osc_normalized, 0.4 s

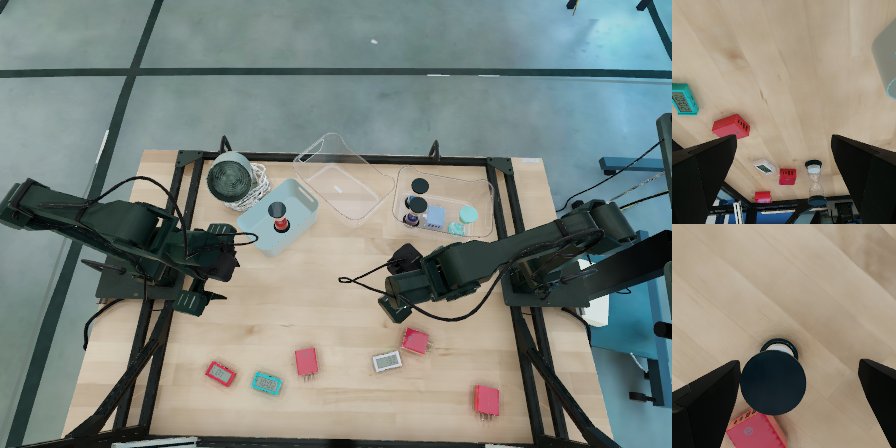R -48 -138 138, 20 19 -96, 65 -76 -1, 65. L -53 251 174, -10 -41 -90, 97 -25 0, 69. Camera -262 24 935, 41 0 -91, 2 -100 1

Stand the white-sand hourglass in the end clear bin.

[-0.039, 0.008, -0.030, -0.005, -0.001, 0.009, -0.65, 0.000, 0.000, 0.000, 0.000, 0.000, 0.000, -0.75]
